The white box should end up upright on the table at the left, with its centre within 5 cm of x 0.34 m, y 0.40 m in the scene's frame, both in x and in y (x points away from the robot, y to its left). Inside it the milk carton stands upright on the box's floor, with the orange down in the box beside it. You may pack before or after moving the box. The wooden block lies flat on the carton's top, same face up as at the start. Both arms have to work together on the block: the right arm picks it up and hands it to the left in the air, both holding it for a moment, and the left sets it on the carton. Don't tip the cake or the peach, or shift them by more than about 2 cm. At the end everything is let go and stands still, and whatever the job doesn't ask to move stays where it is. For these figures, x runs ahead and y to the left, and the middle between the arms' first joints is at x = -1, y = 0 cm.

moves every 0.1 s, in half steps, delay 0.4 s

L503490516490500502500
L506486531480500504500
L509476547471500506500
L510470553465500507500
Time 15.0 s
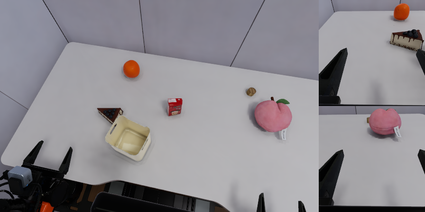C564 R583639252520502598598499480094 L422640289520502598598501480094

L512466559463498507500
L512466559463498507500
L527470554461504508500
L527468552461504508500
L543474541461508510494
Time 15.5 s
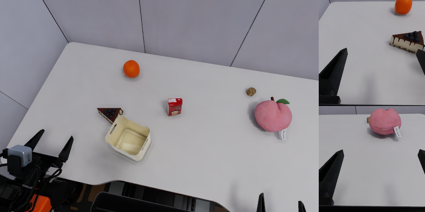C564 R583639252520502598598499480094 L423634298519520596598501481094

L549478531461506510494
L567488511465514511486
L571494498469514510489
L572504484475516509485
L571506480480516510490
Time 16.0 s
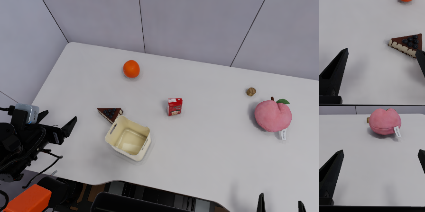C564 R583639252520502598598499480094 L429626309518551584598499480090

L570510474482516510487
L568510474482514510491
L544510483489510508495
L538508488491510506490
L538508484489508506491
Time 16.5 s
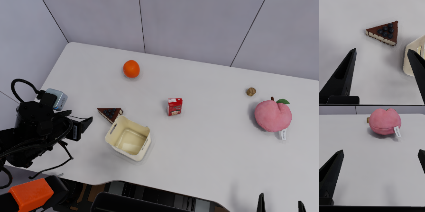C564 R583639252520502598598499480094 L445625306522569569596499471068

L540506484491508506495
L529510490493506505500
L521508492493504505492
L519506492495504505492
L521506492495504505500
